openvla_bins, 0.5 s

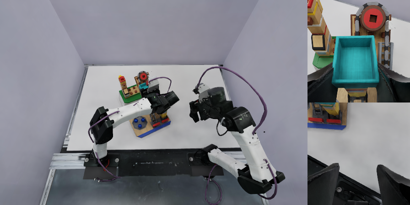R 213 45 759, -35 -16 92, 87 -42 26, 56. L -44 -70 870, -46 -68 58, 89 -40 23, 52. Camera 950, 1 -51 -86

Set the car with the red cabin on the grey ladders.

128 128 128 128 128 128 158 128 128 128 127 128 129 108
